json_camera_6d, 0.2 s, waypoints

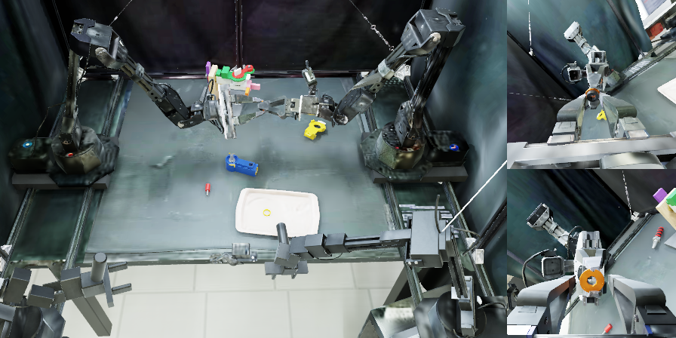R 33 -170 1212, -98 -14 11, 11 0 99, 41. L 11 -170 1214, 98 -12 -12, 12 99 -2, 23. Camera 1017, 0 -65 -76
{"right": {"position": [0.033, -0.170, 1.212], "rotation": [0.138, -0.990, -0.012, 0.107, 0.003, 0.994], "gripper": 0.041}, "left": {"position": [0.011, -0.170, 1.214], "rotation": [-0.124, -0.003, -0.992, 0.122, 0.992, -0.018], "gripper": 0.023}}

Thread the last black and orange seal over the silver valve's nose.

{"right": {"position": [0.049, -0.168, 1.212], "rotation": [0.142, -0.990, -0.011, 0.110, 0.005, 0.994], "gripper": 0.041}, "left": {"position": [0.011, -0.170, 1.215], "rotation": [-0.123, -0.003, -0.992, 0.122, 0.992, -0.018], "gripper": 0.000}}
